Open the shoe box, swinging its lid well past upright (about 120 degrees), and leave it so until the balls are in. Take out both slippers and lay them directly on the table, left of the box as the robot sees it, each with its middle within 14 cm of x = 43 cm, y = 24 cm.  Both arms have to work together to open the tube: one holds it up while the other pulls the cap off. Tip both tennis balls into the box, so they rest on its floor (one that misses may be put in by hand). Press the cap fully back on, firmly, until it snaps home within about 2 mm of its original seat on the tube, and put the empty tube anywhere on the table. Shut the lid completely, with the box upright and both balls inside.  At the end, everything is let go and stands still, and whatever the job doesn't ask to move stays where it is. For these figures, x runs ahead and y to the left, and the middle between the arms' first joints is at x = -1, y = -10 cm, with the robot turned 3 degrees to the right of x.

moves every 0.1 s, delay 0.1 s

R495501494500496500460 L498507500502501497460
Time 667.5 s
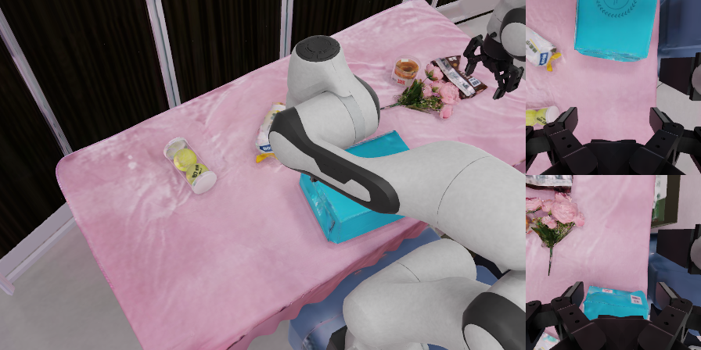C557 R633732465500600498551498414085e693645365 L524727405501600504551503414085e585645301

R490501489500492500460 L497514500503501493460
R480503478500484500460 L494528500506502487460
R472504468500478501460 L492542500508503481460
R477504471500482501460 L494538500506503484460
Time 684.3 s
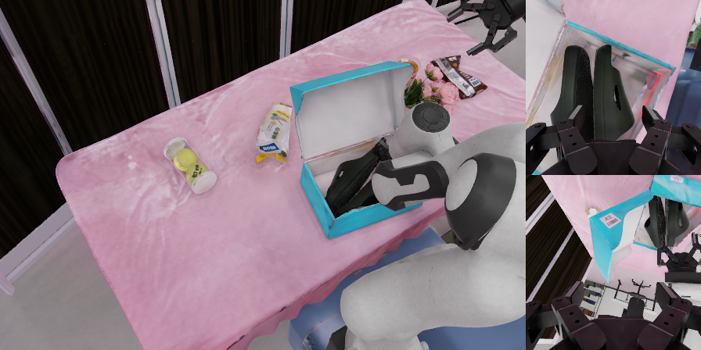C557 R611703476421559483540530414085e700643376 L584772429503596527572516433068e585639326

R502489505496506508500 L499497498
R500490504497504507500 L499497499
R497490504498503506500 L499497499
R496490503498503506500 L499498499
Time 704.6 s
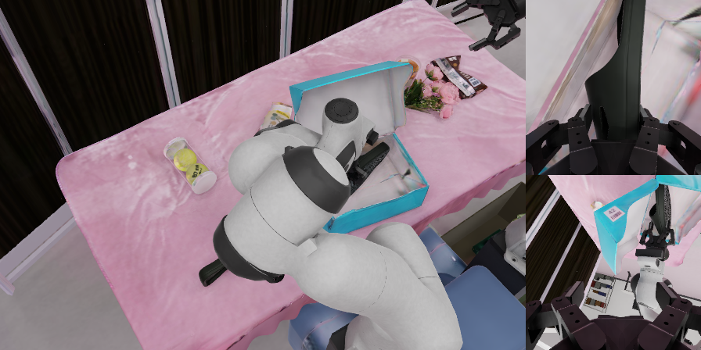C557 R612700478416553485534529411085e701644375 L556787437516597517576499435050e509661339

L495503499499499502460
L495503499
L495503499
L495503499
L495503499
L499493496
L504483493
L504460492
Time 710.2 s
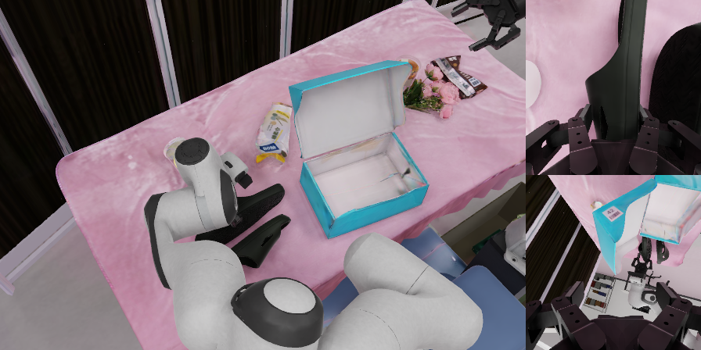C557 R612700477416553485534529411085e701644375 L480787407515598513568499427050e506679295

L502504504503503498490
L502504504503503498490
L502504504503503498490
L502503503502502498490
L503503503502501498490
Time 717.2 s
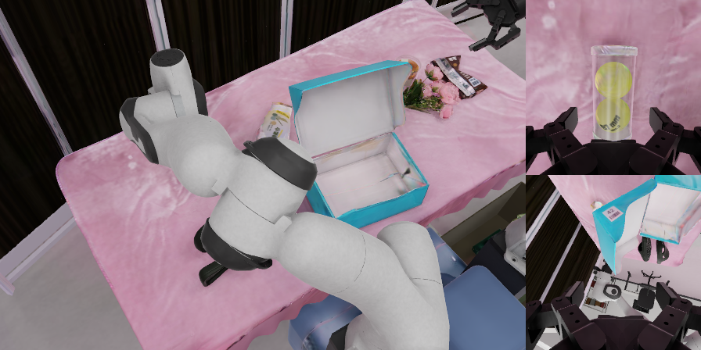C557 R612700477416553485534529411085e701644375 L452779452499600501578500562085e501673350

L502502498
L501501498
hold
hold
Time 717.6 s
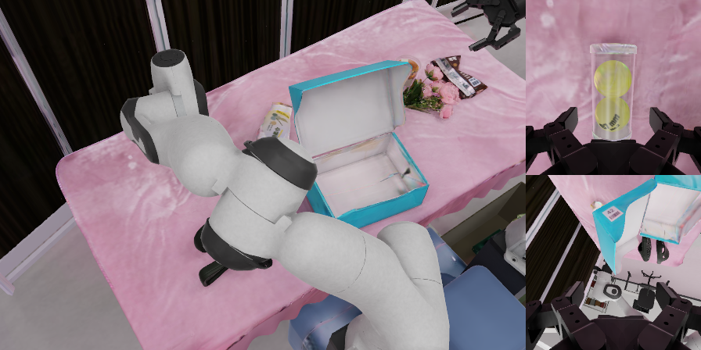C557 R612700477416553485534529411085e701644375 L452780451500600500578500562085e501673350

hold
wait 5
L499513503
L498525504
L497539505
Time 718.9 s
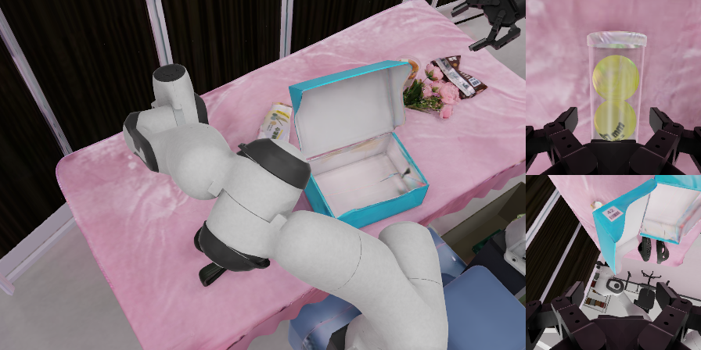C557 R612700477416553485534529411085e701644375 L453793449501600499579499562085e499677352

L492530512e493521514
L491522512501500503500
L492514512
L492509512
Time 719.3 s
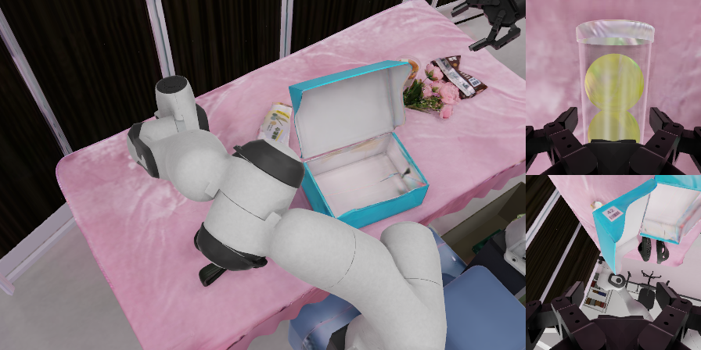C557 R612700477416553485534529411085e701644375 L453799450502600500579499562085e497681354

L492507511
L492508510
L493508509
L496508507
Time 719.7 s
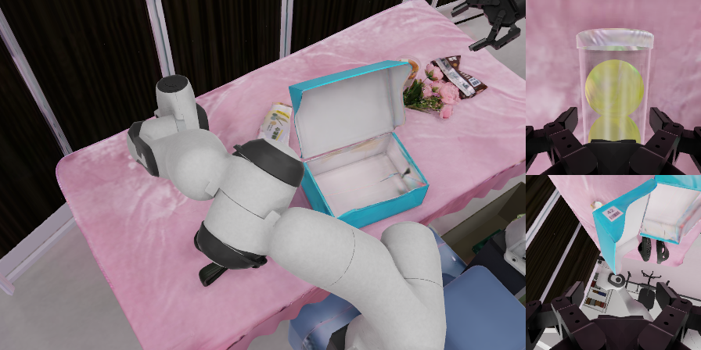C557 R612700477416553485534529411085e701644375 L452799451500600500579500561085e497682355

L498505505500500500460
L499502502500500500460
L499499500500500500460
L500497498500500500460
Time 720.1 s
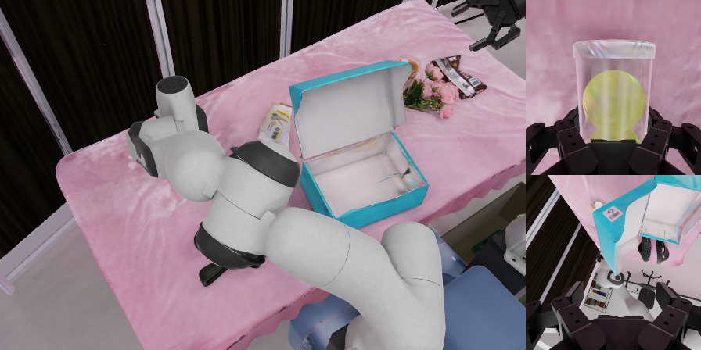C557 R612700477416553485534529411085e701644375 L451801453500600501579500561068e496684356

L500497498500500500460
L500497498500500500460
L500497498
L500497498
L500497498
L501497498
R491500493 L501486497
R482500487 L503476496
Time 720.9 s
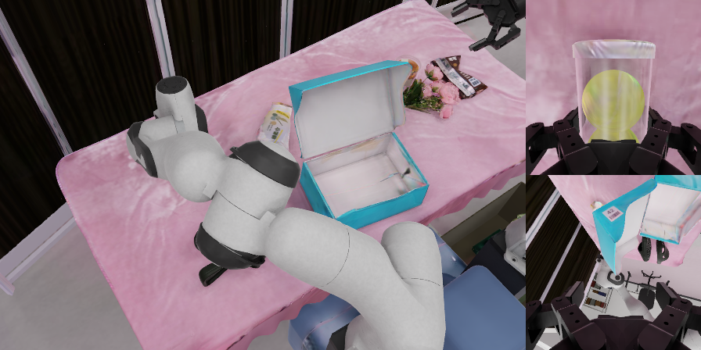C557 R612701477416553485534529411085e701644375 L451801453500600501579500562068e496683355

R471500479 L509465493499497498490
R462498473 L517457489498493496490
R459496470 L524456486497491494490
R457496469499501503500 L529457484496488492490
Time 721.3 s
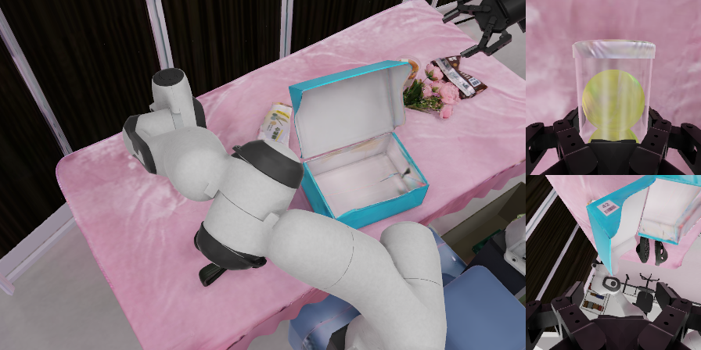C557 R604702471418555485536530411085e702645373 L451791452501600501575499566068e498679353

R458496469499501503500 L532459482496487491490
R459496470498502503500 L532462482496486491490e522465491
R459496470498501503500 L533463481496486491490e523465491
R458497470498501503500 L534463480495485491490
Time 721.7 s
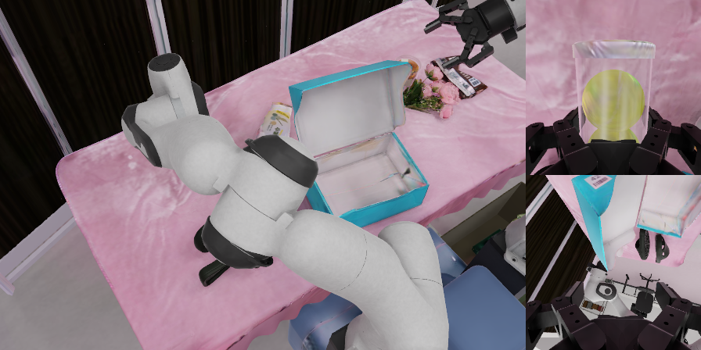C557 R592702462418555486535530411085e703646370 L457780449509600499565495575068e502671350

R459497471498501503500 L534463480495486492490
R459497470497501502500 L537463480496486491490
R458497470497501502500 L539464479496486491490
R459497470497501502500 L539467478496486491490
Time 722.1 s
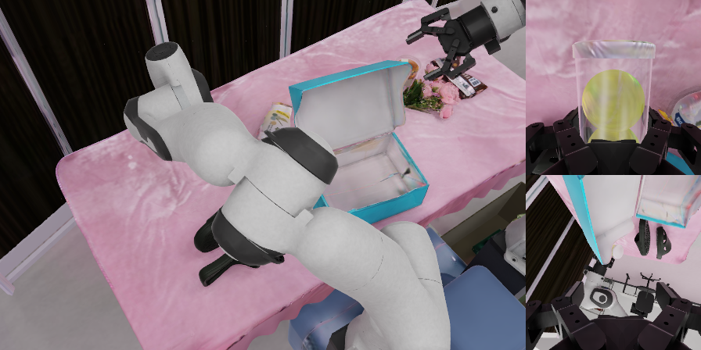C557 R581702454417555486535530411085e704646370 L465769445517599498553493584068e508664348

R458498470498501502500 L539471477496485491490
R457499470498500502500 L538473478496485491490
R458500471497500502500 L537476479496486492490e533471490
R456502472497500501500 L538477479496486492490e536471492
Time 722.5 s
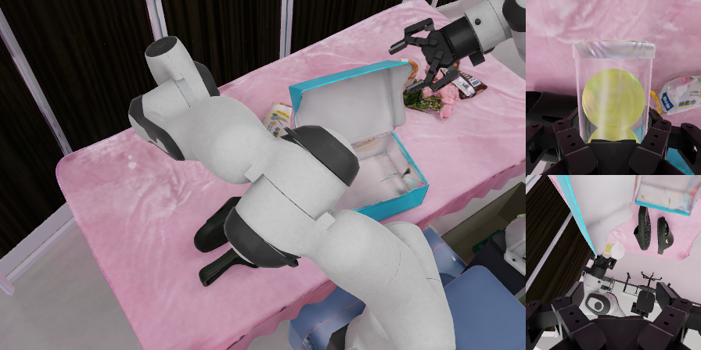C557 R570700444417554487534532412085e704646371 L474761440526597498539492592068e514657344

R454504474496500501500 L539477478496485492490
R452505475496500500500 L539477478496485492490
R449506476496500500500 L540477476496485492490
R446507477496500500500 L541477475496485492490
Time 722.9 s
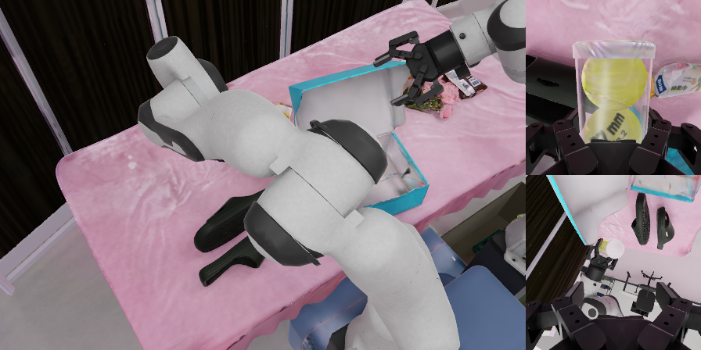C557 R561701436417554487534532412085e701645373 L484754436534594500524491597068e523650342

R445508477496500501500 L540479476496485493490
R444511478496500501500 L540479475495485493490
R444513478496499500500 L541480475495485494490
R445515480 L539481475494486494490e587477529
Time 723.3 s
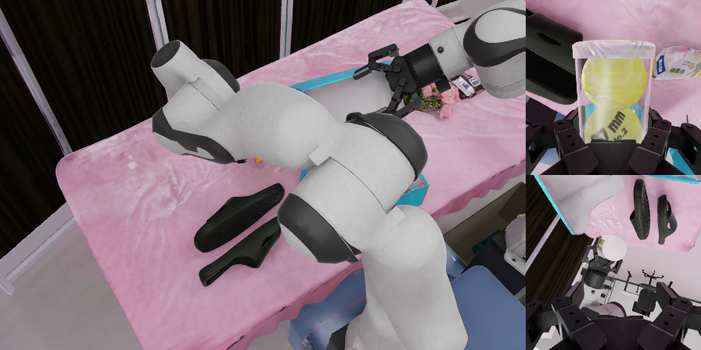C557 R550703428416554488533531411085e695641377 L495747431543590504508492599068e537643342

R446516481 L536483475495487496490
R448516484 L532485477495489497490
R453515486 L526486480497491499490
R458514488 L521488484498492499490
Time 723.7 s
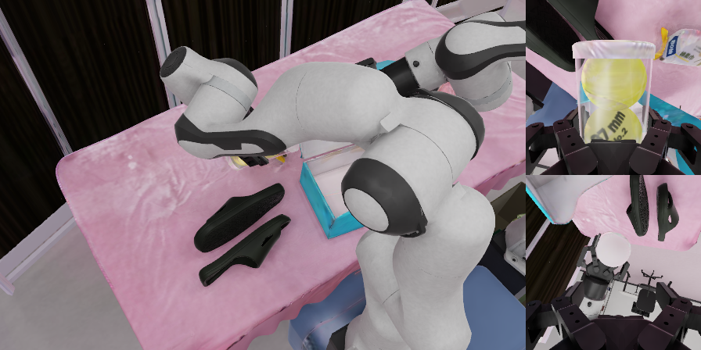C557 R539707422417554487534530411085e686639382 L505742425549587505494498600068e555639348

R464512490 L518490488500494499490
R468510492 L516491491501495498490
R472508493 L515492494502496498490
R475507493 L513493496503497498490
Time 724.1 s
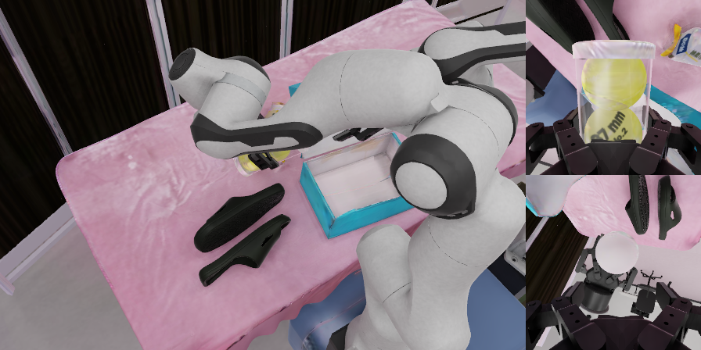C557 R533710420417554486534530411085e680637385 L509740421549587505487502599068e567639353

R476507493 L513494497503498498490
R477507493 L513494498503498498490
R477507493 L513493498503498498490
R478507494 L512493498503498498490
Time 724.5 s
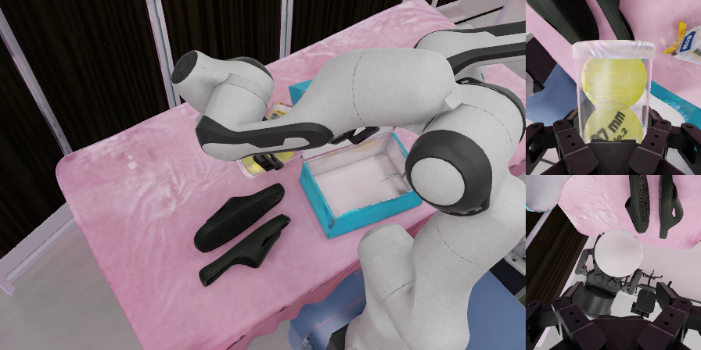C557 R530710419417554486534530411085e677637386 L511739420550586506484503599068e571640354

R480507495 L510495499503499499490
R483506497 L508496500503499499490
R484505497 L507497502504500499490
R485505498 L507497502504500499490
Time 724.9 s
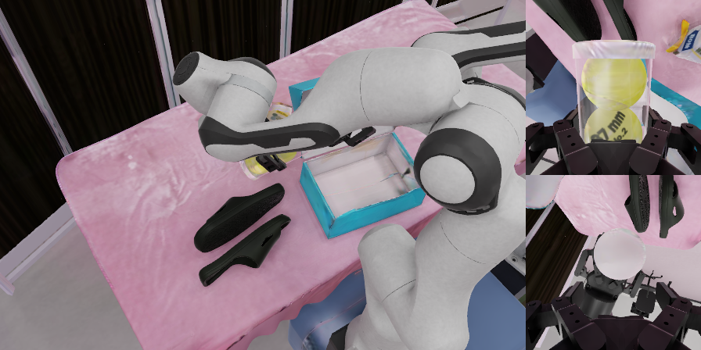C557 R529711418417554486534530411085e675637387 L511738419550586506483503598068e573640355

R486504498 L507497502504500499490
R487505498 L506496502504500499490
R490504499 L505497501503501500490
R494503500 L503498500
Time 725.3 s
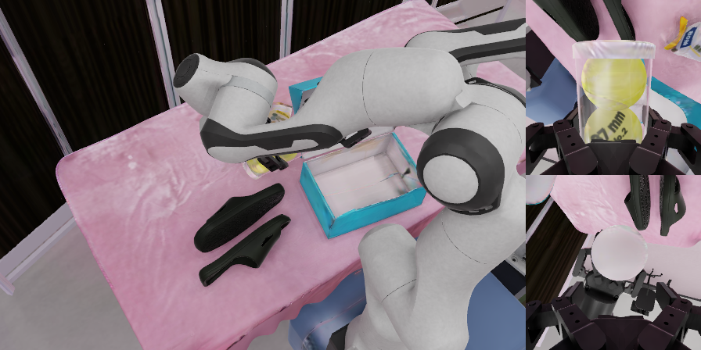C557 R526712417417553485534529411085e673637389 L513738420551585509482501598068e575640355

L502499500
R501498500
R503497500
R504497500
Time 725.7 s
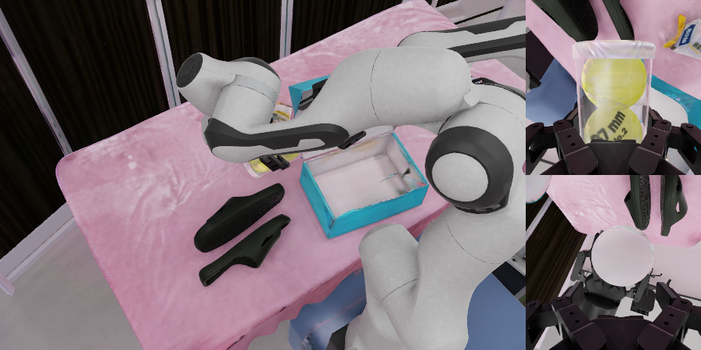C557 R524713417417553485534529411085e671637390 L513737420550586509483500599068e577640355

R504497500
R504497499
R504497499
R504498499
R504498499
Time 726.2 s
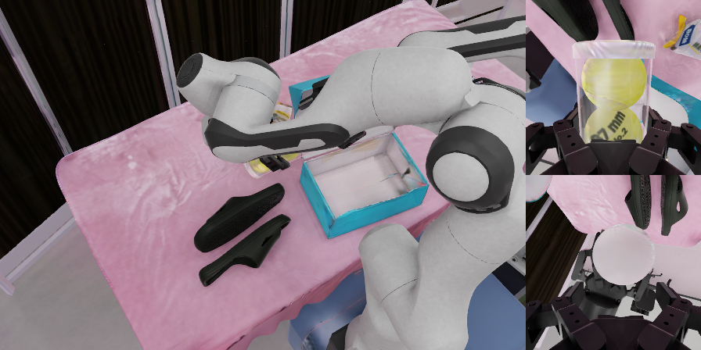C557 R524712417417553485534529411085e671637390 L513737420550586509483500599068e577640356

R504500499
R504501500
R503502500
R502502500
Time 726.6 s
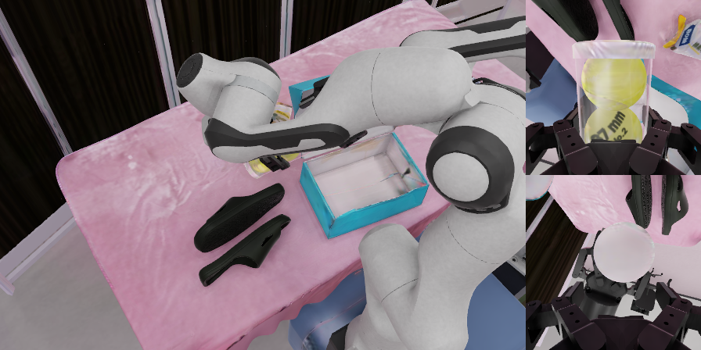C557 R525712417416553485534529411085e672637389 L513737420550586509483500599068e577640356

hold
hold
hold
hold
hold
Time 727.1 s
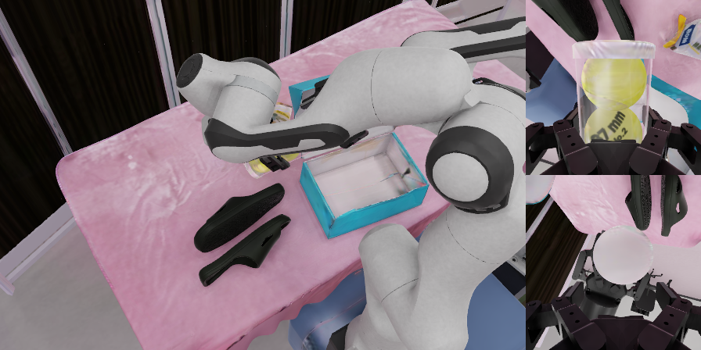C557 R525712418417553486534529411085e672637389 L513737420551586509483500599068e577640355

hold
hold
hold
hold
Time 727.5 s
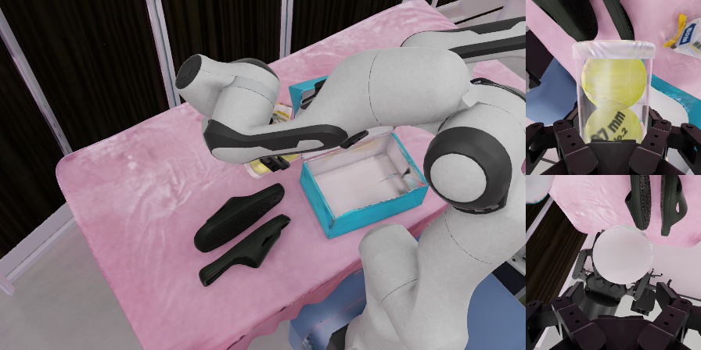C557 R525712417417553485534529411085e672637389 L513738420551585509483500599068e576640355

hold
R494501498
R489503496
R484505495
R480507496
R481511500
R483515504
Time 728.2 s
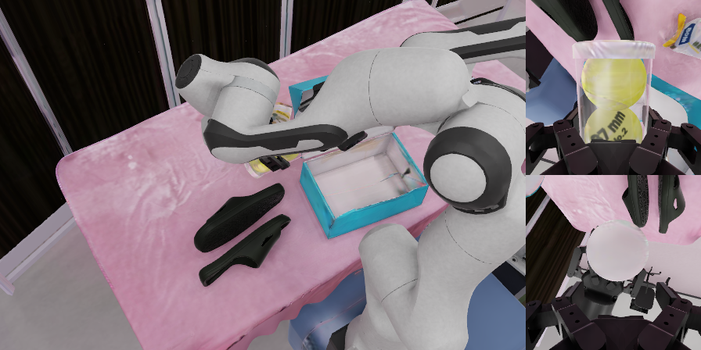C557 R524712415416552484535527410085e671637390 L513737420551585509483500599068e576640355

R490519509
R495521511503501500500
R496517512503501500500
R499516513503501500500
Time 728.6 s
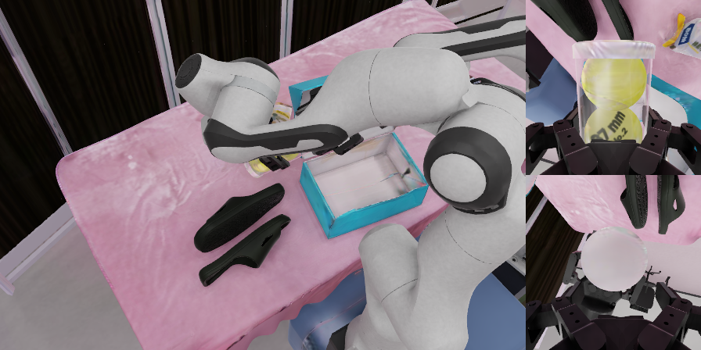C557 R523716416416552483535527410085e669637391 L513737420551585509483499599068e576640355

R501515513503501499500
R502515512
R502515512
R501512510
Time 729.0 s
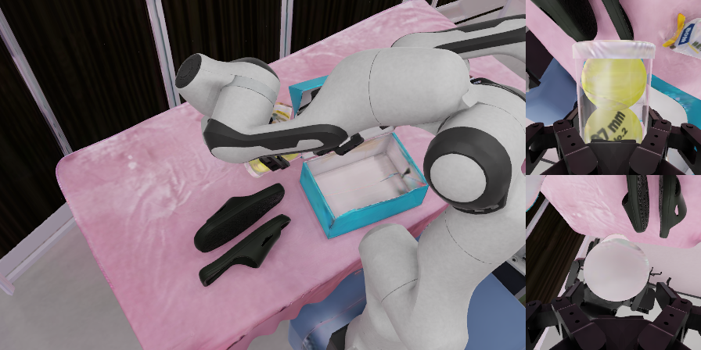C557 R524718417416552484534528410085e668637391 L513737420551585509483499599068e576640355

R501512510
R502512509
R502511508
R501510507
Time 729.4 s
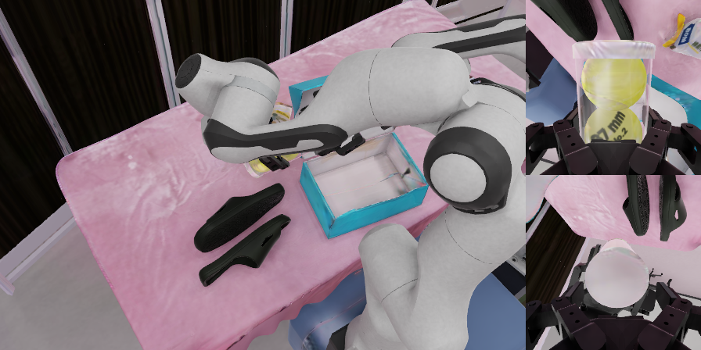C557 R526720418416553485534528410085e668637391 L513737420551585509483499599068e576640355

R500509507
R499507506
R499507506
R499506505
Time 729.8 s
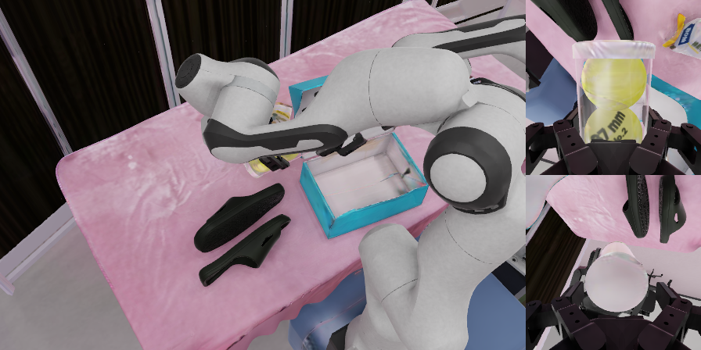C557 R526720419417553485534528410085e668637392 L513737420551585509483499599068e576640355

R499506505
R498506505
R498506505
R498505505
R498505503
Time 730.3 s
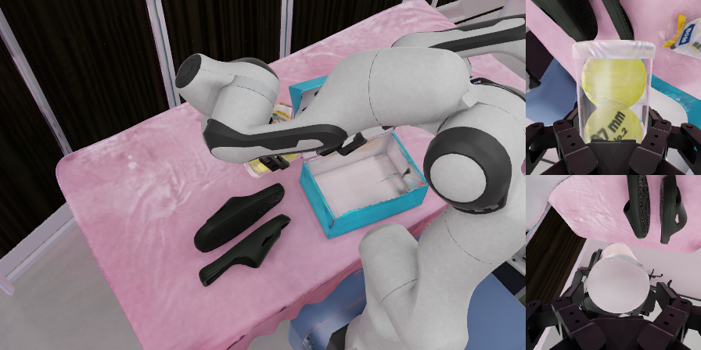C557 R526721420416553485534529411085e668637392 L513737420551586509483500599068e576640355

R497504501
R497502499
R497500498
R497498499
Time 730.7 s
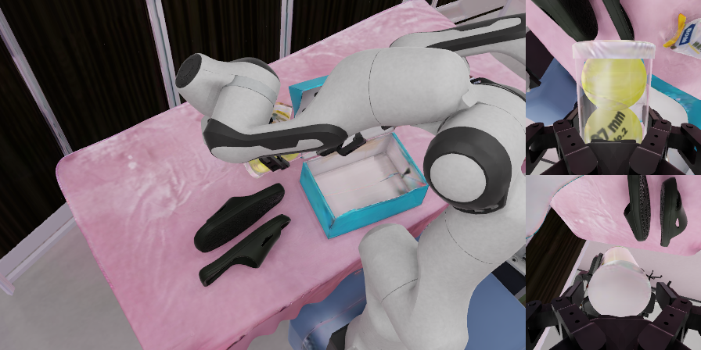C557 R526723420417553485535529411085e667637392 L513737420551586509483500599068e576640355

R497497501
R498497502
R499499502
hold
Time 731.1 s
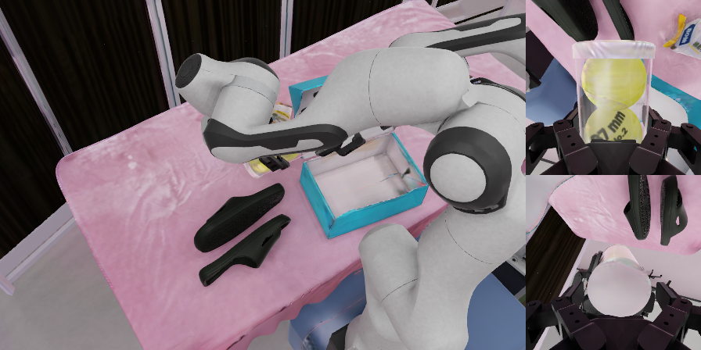C557 R526722420416553485534529411085e667637392 L513737420551586509483500599068e576640355

hold
hold
hold
hold
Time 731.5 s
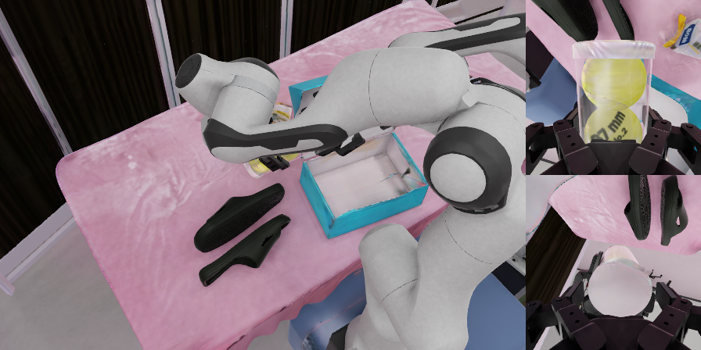C557 R526722420417553485534529411085e667637392 L513737420551586509483500599068e576640355

hold
R500499500500501500460
R500500500500501500460
R503498500500500500460 L497502500
R506496500500500500460 L495504499500500501490
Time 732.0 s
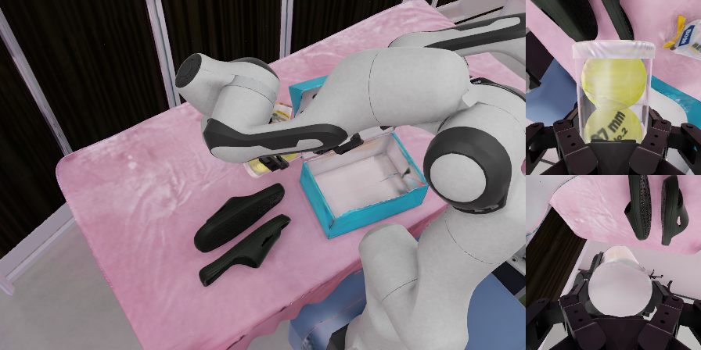C557 R526722420416553486534529410074e667637392 L513737420551586509483500599068e576640355

R512493501500500500460 L490507498499500503490
R517489502500500500460 L485510497499500504490
R527482504 L486510497499500504490
R537475505 L486509498500499504490
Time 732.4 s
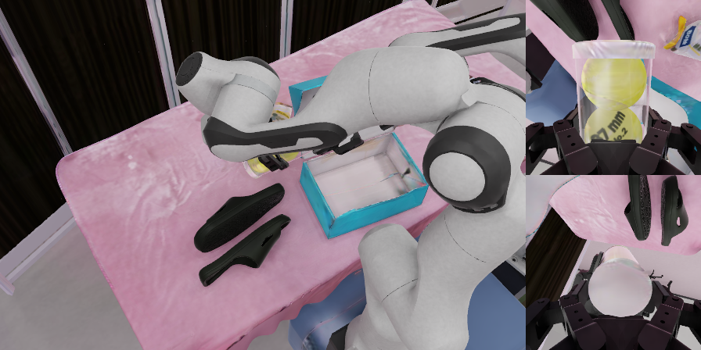C557 R526722420417553486534529410074e669637391 L513738420550586507484501599068e576640356

R547465511 L490506498501499502490
R552460513 L501501498501499498490
R552464512 L508498500501500496490
R552471511 L520507501500500501490
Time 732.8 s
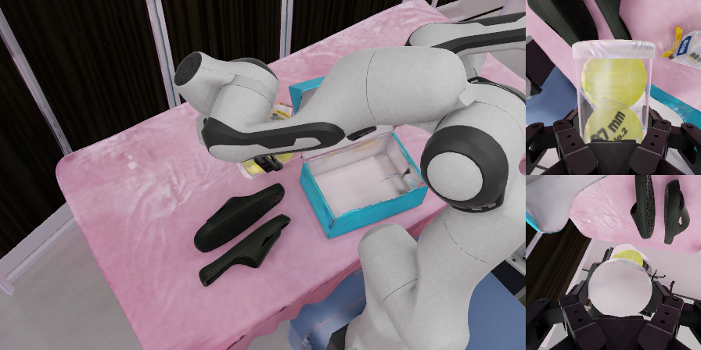C557 R534712426415552488532531410074e678637387 L510739419547588508483501599068e576640356

R551477511 L531517502500500505490
R550480511498498498490 L540525502499500509490
R551485514498498498490 L544531500499499514490
R552488515498498498490 L543533497498498517490
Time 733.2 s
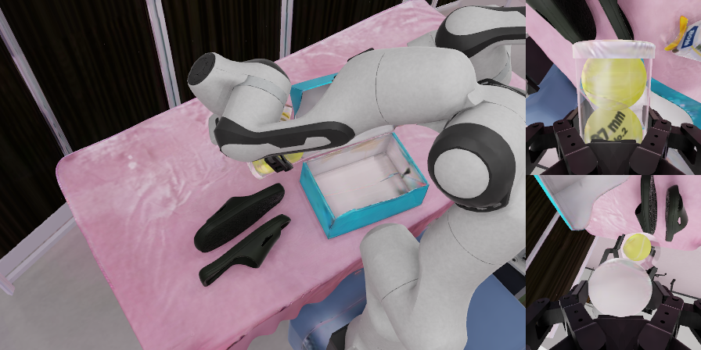C557 R545704433415551488532531411074e689639381 L519744422546589506485501599068e583642356

R552492515498498497490 L540531494498498519490
R553496516498498497490 L536531493499497520490
R553499515498499497490 L534531494499497520490
R552501515498499497490 L533531494499497519490
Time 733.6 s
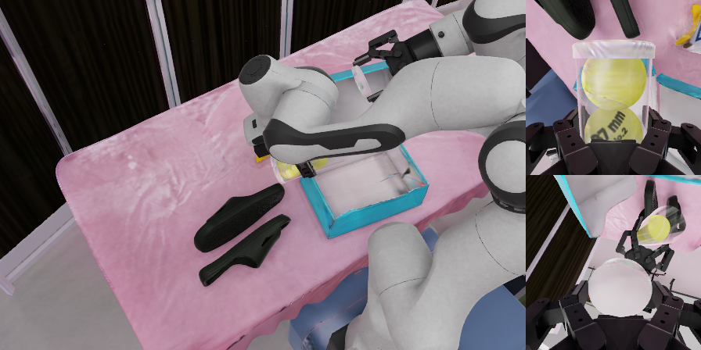C557 R556700441415551488532532411074e695641377 L532753423532595503485502599068e601648355

R552503514498499497490 L526536494499498520490
R552504514497498497490 L519540494500498520490
R551505514497498497490 L512542494500498520490
R551506514498498497490 L504535495500500520490
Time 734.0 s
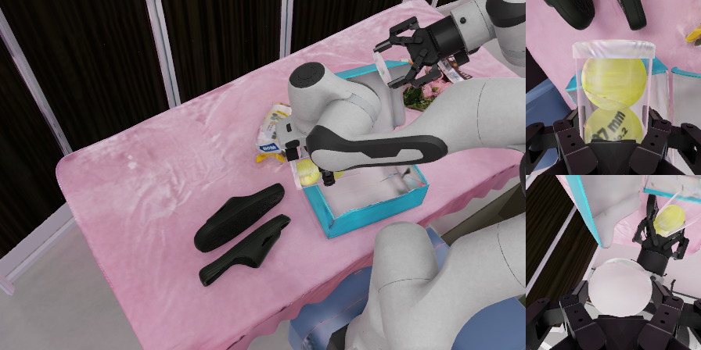C557 R568699450415551488531532410074e699643374 L541765423515599500485503599068e615655352

R551507514498498497490 L497526497501502519490
R549507512499497497490 L493517499502503518490
R546507510499497498490 L492509501502504516490
R541507506499497498490 L491504500502504515490
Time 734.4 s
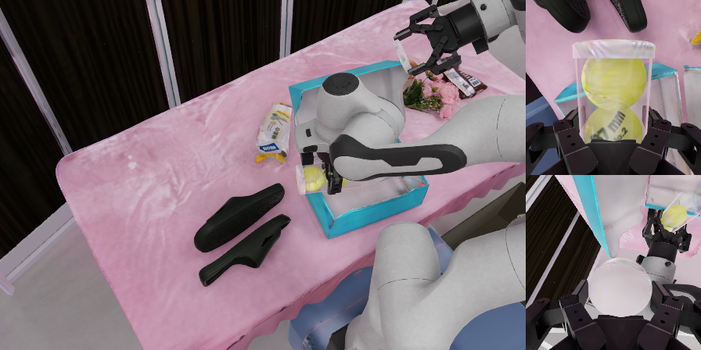C557 R579699459415551489531531410074e701645372 L542773424499600497490503599068e622661351

R536507502499497498490 L491500500502504513490
R530507499499496497490 L491498499503503512490
R526507496499496497490 L492498498503502510490
R523506495499496497490 L492498497503502509490
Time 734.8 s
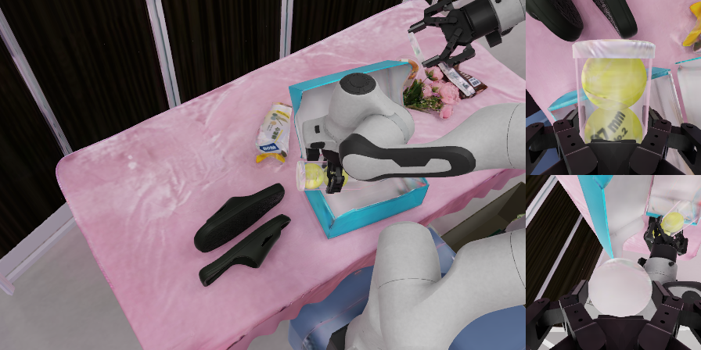C557 R586699463415551489530531410074e702645372 L541774426490599497495502600068e625664350

R519505493499496497490 L492498496503501507490
R515504490499496498490 L492499498502504511490
R512504489499496498490 L491499501502507516490
R511505488499496497490 L491499500502507516490
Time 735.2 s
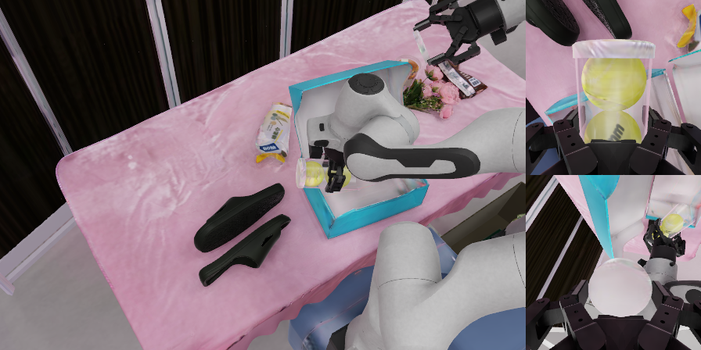C557 R588699465415551489530531410074e702645372 L541774427484599498499502600068e628667348

R510505487499496497490 L492498496503509519490
R510505487499496497490 L491498493504510522490
R509504490499497498490 L490497490505511524490
R507503492 L491497489505512525490
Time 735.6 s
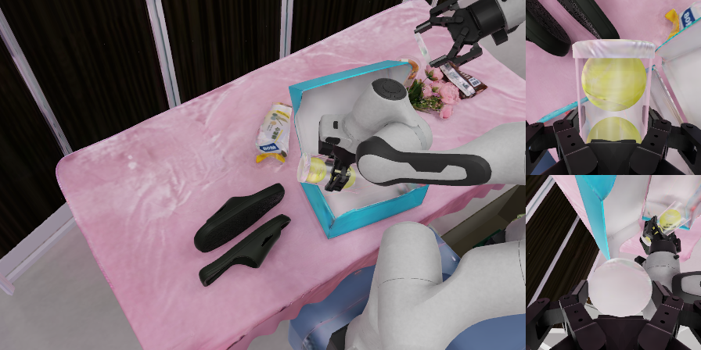C557 R590700463416552486534531411074e702645371 L542776428468595502511502599068e633672343

R505502494 L489495490505508520490
R502502495 L487492491504504514490
R501502497 L485490493504501508490
L485490495504499505490
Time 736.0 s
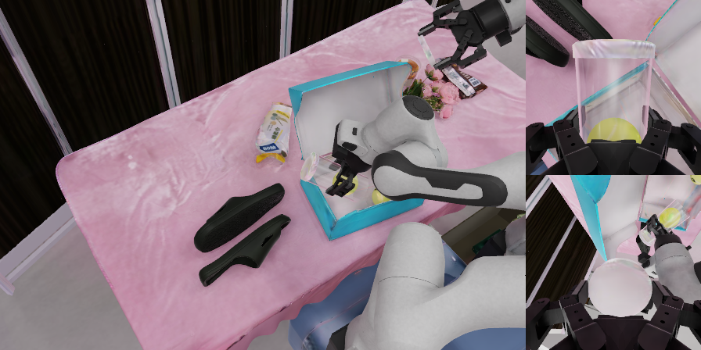C557 R591700462416553485535530411074e704646370 L543777427455589506519503598068e638678337

L487491496504499503490e508514493
L489493496504499502490
R498500501 L490493496503500502490
R498500501 L493494496
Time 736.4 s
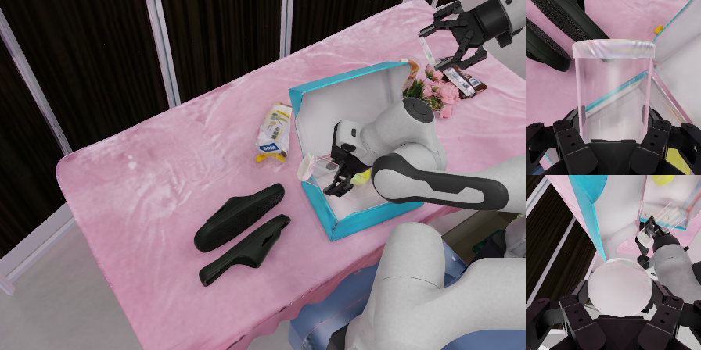C557 R591701461416553485534529411074e704646370 L540776426454588507517500599068e639681336

R498500501 L497495498
R498500501 L501497499
R498500501 L502499500
R498500501 L502501500
